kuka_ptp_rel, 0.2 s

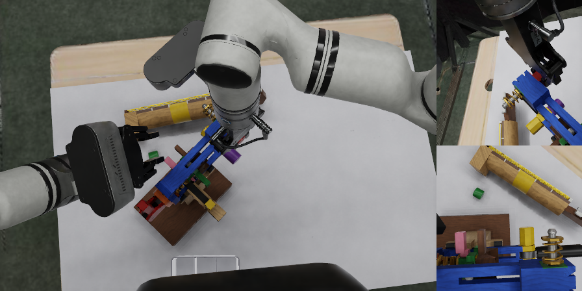R joints 86 99 -133 -68 82 93 33, 300 -34 276, -6 -4 -100, 63 -77 0, 18. L joints -37 -54 142 128 121 34 191, 290 97 313, 31 -52 -79, -95 -8 -31, 31. Camera 147 14 1018, 19 -2 -98, -11 -99 0

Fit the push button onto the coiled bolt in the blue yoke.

R: GRIP(0.0)
L: PTP_REL {A1 1.41, A2 -1.04, A3 -1.94, A4 0.43, A5 -0.13, A6 3.07, A7 -7.20}
L: GRIP(31.0)
